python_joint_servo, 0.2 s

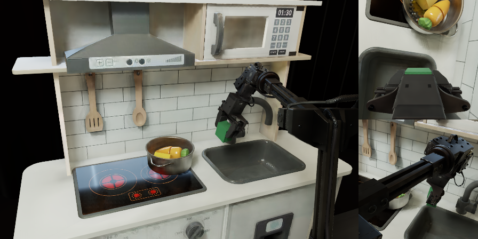R joints -18 14 -17 18 85 -116, 375 -72 157, 23 27 -93, 96 9 26, 37. Camera -198 337 466, 83 -40 -39, -42 -91 3
arm.servo_j([-0.313, 0.240, -0.289, 0.315, 1.477, -2.023])
arm.gripper.move(0.037)

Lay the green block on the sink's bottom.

arm.servo_j([-0.390, 0.295, -0.359, 0.294, 1.552, -2.184])
arm.gripper.move(0.000)
